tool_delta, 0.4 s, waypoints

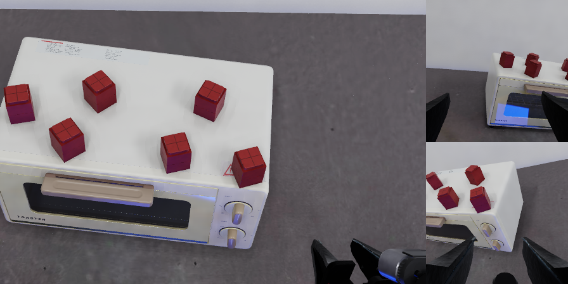R 189 639 296, -33 43 84, 92 33 20, 49. L -284 648 230, 18 4 98, 97 -20 -17, 93. Camera 921, 7 83 56, 100 -9 0

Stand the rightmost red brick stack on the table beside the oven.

R536450615490467461499
